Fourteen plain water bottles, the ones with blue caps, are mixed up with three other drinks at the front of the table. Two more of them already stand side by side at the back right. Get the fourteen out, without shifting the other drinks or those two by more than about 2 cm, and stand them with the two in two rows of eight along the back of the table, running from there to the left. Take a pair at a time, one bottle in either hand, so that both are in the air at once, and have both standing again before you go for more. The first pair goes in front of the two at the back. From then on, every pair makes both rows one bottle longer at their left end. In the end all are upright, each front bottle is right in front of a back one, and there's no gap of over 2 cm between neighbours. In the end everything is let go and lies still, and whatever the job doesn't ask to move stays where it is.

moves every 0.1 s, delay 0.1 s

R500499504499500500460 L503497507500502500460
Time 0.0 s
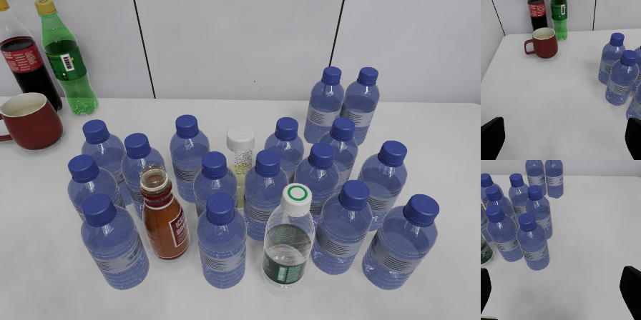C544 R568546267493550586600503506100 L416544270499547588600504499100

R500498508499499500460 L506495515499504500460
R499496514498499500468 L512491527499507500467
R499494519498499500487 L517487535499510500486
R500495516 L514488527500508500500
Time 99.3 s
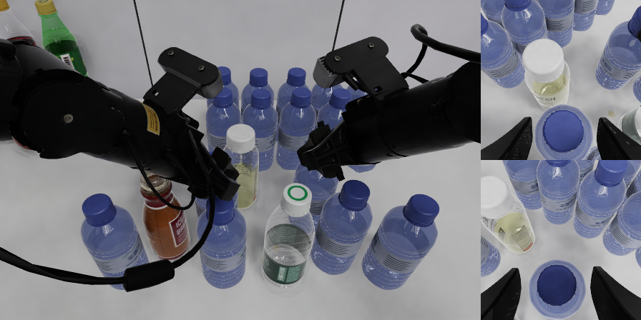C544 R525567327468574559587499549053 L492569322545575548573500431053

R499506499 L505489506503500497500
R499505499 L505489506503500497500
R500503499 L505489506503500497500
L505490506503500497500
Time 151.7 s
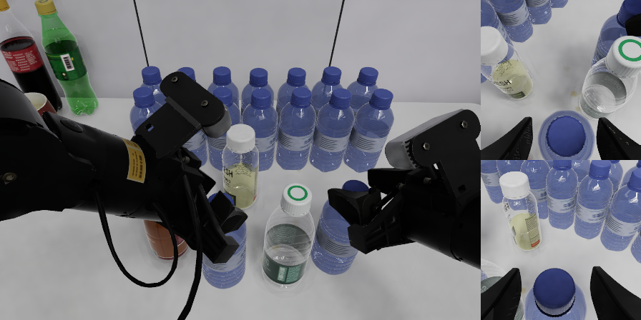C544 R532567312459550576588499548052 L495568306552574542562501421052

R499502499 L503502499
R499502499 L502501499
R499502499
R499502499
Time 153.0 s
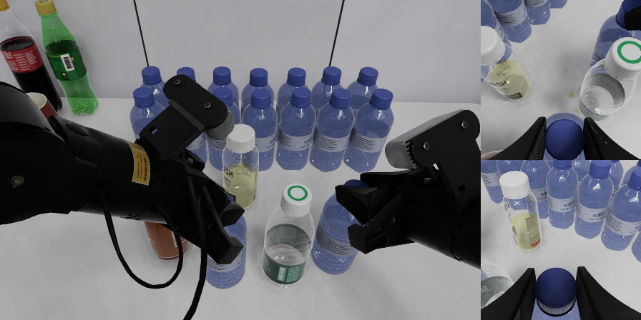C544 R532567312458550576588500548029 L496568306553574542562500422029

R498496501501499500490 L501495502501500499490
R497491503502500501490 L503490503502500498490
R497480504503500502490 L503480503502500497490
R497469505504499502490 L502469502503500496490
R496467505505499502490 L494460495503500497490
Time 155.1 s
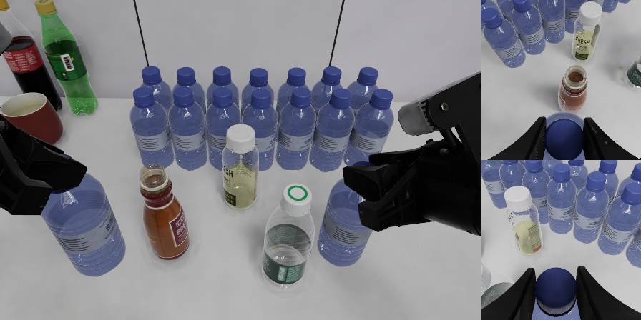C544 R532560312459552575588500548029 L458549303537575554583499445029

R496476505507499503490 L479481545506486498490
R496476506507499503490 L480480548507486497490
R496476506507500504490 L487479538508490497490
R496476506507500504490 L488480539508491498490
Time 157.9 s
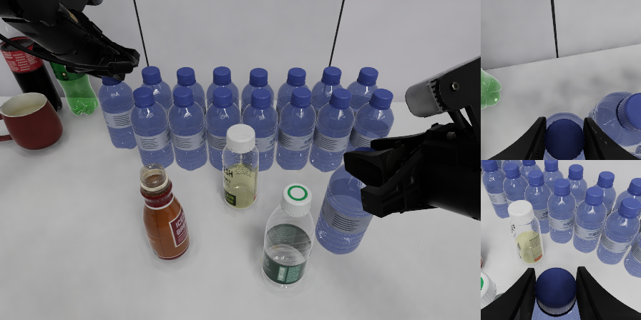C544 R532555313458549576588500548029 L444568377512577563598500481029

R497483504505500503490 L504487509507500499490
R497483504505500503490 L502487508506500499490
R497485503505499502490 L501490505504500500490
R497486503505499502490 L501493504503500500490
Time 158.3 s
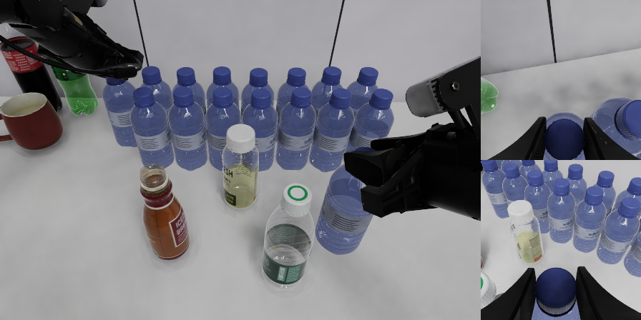C544 R532555313458549576588500548029 L445568378513575565598500480029

R497487503504499502490 L501495503
R498488502504500502490 L501498502502500500490
R498489502504500502490 L501500501501500500490
R498488503504500502490
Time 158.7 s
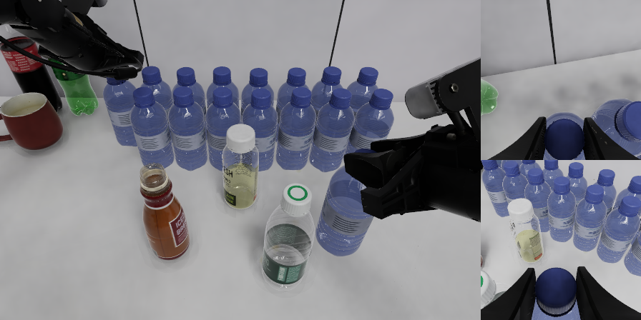C544 R532556312458550576588500548029 L445568379513575565598500480029

R497486504505500502490
R497485504505500502490
R497485504505500502490
R497485504505500503490
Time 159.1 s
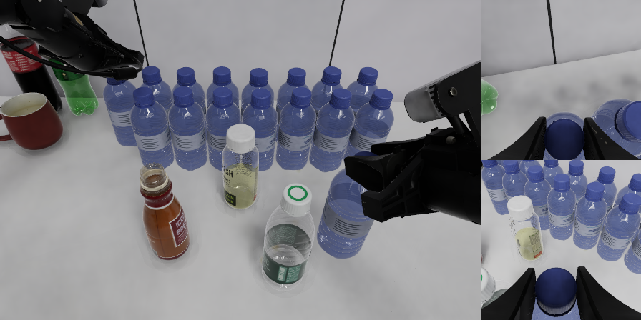C544 R532556312459551576588500548029 L445568379513575565598500480029

R497485504505500503490
R497485504505499502490
R496485504505499502490
R497484504505500503490
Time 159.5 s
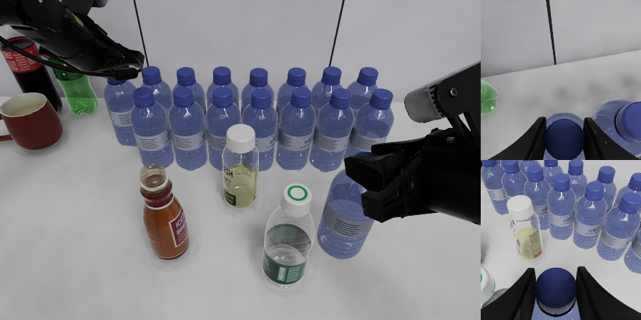C544 R532556312459551576588500548029 L445568379513574565598500480029

R497484504505500503490
R497484504505500503490
R497485504505499502490
R497485504505499502490
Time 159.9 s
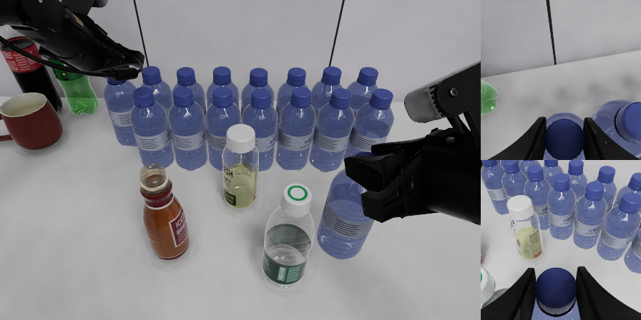C544 R532556312459551576588500548029 L445568379513574565598500480029

R497484504505499502490 L500496500500500500525
R497484504505500503490 L500493499499499500525
R499478510504501502490 L499485494499499500518
R501472515504502502490 L497477489
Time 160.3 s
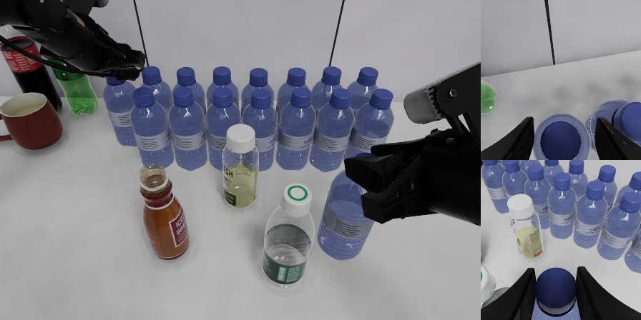C544 R532557312459551575588500548029 L446568379513575565598499481051

R497461520505502502490 L492472478
R493452524507501503490 L488469468
R492454521507500503490 L488477469
R488454520506499503490 L483485466499499501500
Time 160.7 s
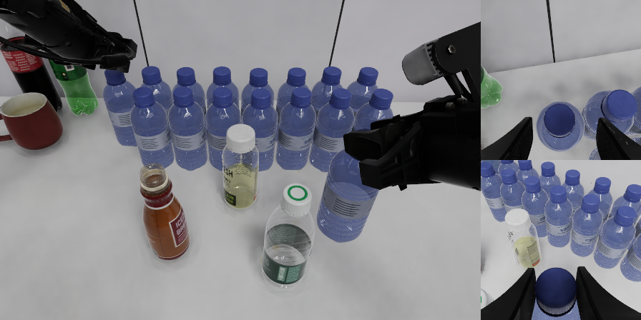C544 R531550316459551576588500547029 L445561372513574566598499481052

R485453519505498502490 L479491463499498501500
R481450519505497502490 L476493460500497501500
R484456515506498503490 L479492471
R478458512506496503490 L479492472502497501500
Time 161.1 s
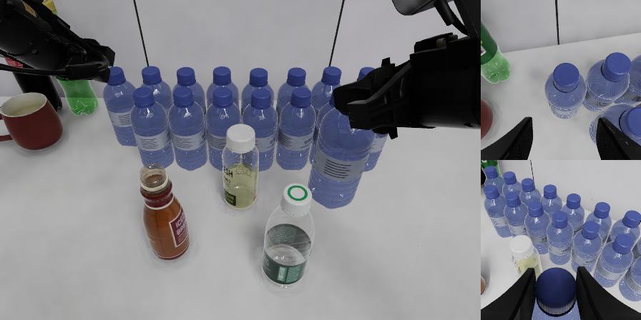C544 R527540322458551575587500549029 L440559360512575565598499483052

R473458511505495503490 L477492468502497501500
R467455511505494503490 L474493463501496501500
R474459508506495503490 L479493471501497501500
R471461507506494503490 L480493472501496500500
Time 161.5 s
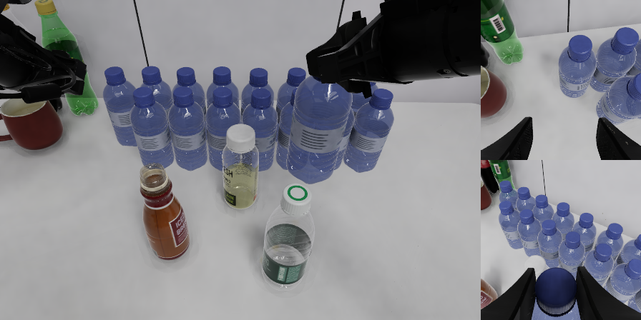C544 R519533325454551573585500553029 L434558350510575566599499486052

R466463507506493503490 L479494470502496500500
R459462507505492503490 L477494465502495501500
R468466505506494504490 L482495474501496501500
R467470505506494504490 L485495479501497500500
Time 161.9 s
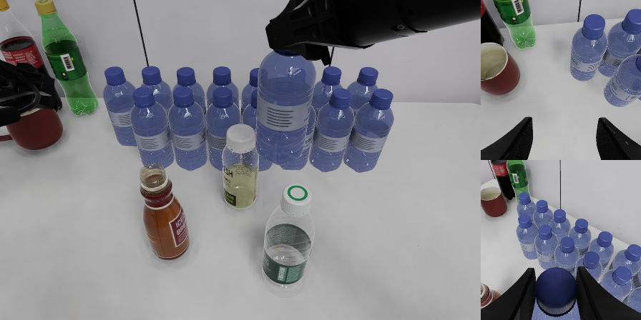C544 R509528328449551569581500559029 L429557340507574567599500490052

R463472506506494504490 L485495480501497501500
R456472507505493504490 L484495477501497501500
R467473505506494504490 L488496483
R467476505506495504490 L489497485500497500500
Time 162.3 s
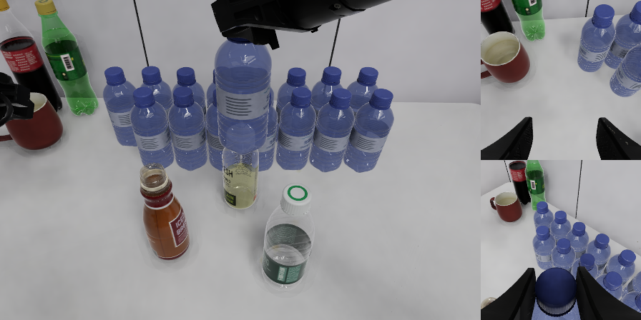C544 R497526330445551566576500564029 L425556333505573568600500493052

R463479506506495504490 L489497484
R456480507505494505490 L489497482500497500500
R466479505505495505490 L491498486
R467481505505496505490 L492499487
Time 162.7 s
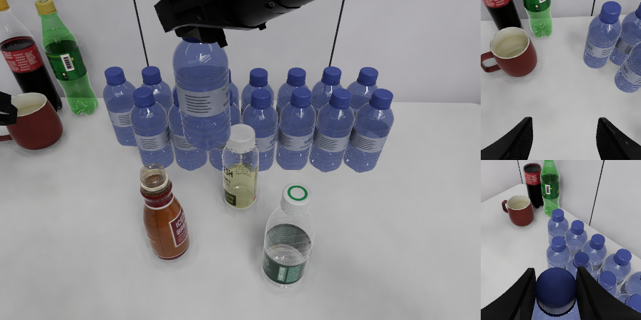C544 R485528332441552562573500569029 L422555329503572569600500495052

R464482506506496505490 L492499487498498501500
R458484507506495506490 L492499485498497500500
R467482505506496506490 L493499487
R467482506506496506490 L493500488
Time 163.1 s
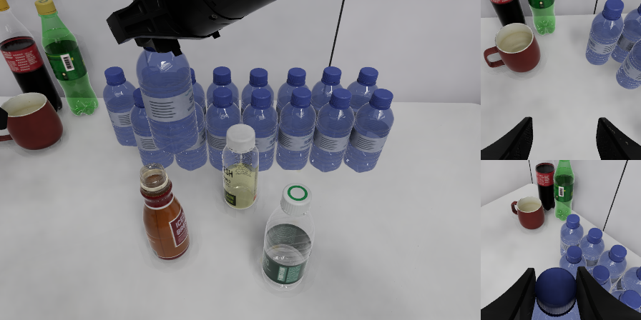C544 R474532335439553559569500572029 L421554326503572569600500497052

R464482508506496507490 L492500489
R459483509507496507490 L492500489498498501500
R468481506506497507490 L494500490
R468483507506497507490 L495500491
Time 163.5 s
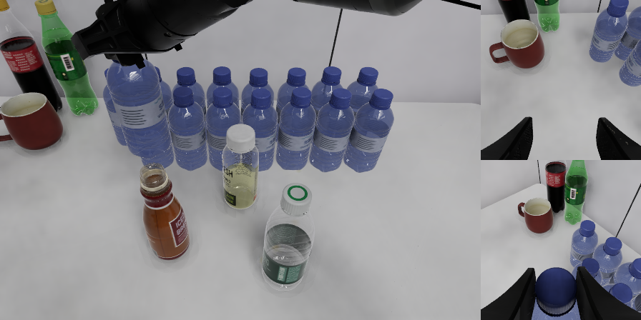C544 R464537338437553557567500575029 L420554324501572569600500498052

R466484511506498507490 L494500491
R462486513507498508490 L494500491
R471483508506498507490 L495500492
R473485510506498507490 L495500492499499501500
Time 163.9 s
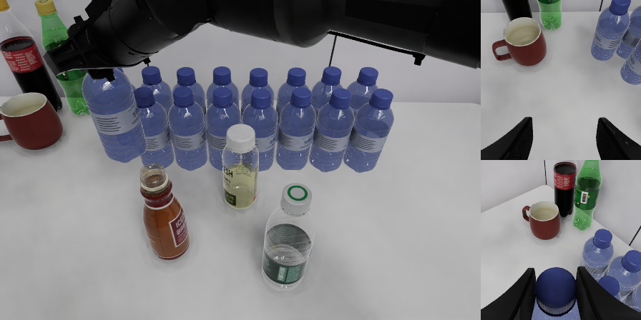C544 R454543341435552555565500576029 L419554323501572569600500499052

R472485515506499507490 L496500492
R468487519506499507490 L495500492
R476483512505499506490 L496500494
R482487514505500506490 L496500494
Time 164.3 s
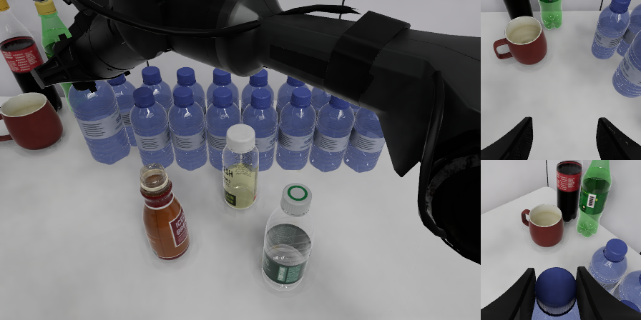C544 R444551348435552555564500577029 L419554321500572569600500499052

R484489519505501506490 L496500494498498500500
R486485519506501507490 L496500494
R497488523506503506490 L495500494
R506491527505504506490 L495500494
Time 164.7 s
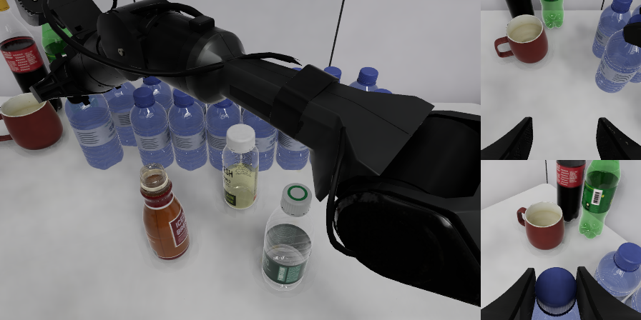C544 R440558352435552555564500577029 L419554321500572569600499500052

R509484526506504506490 L496500494
R508484525506504507490 L496500494
R504482521507503508490 L496500494
R501477517508502508490 L496500495
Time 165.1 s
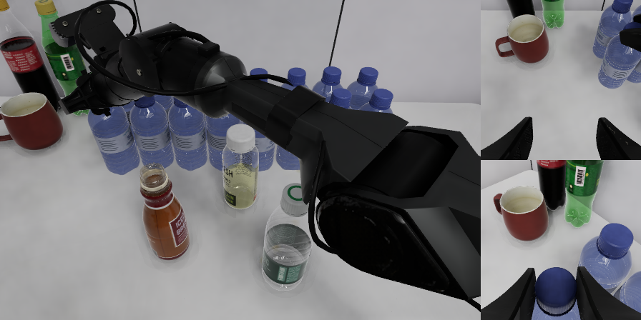C544 R444567359438554557568500574029 L418554321500572569600499501052

R499477511507501507490 L496501495
R498482506505501505490 L496501495
R499486504503501504490 L496501495
R500488503502501503490 L497500495
